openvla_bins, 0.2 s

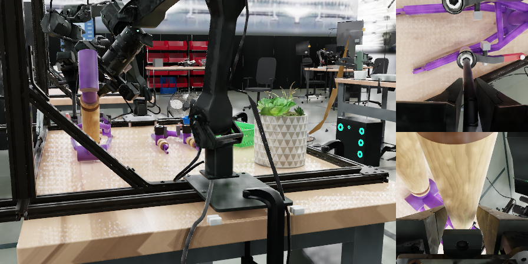R -267 -98 1035, -66 68 32, -71 -70 3, 34. L -370 -127 1254, 9 98 -17, -2 -17 -99, 11. Camera 269, 0 -98 -17

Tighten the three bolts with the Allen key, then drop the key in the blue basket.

128 128 128 128 128 128 0 128 132 128 128 128 128 0
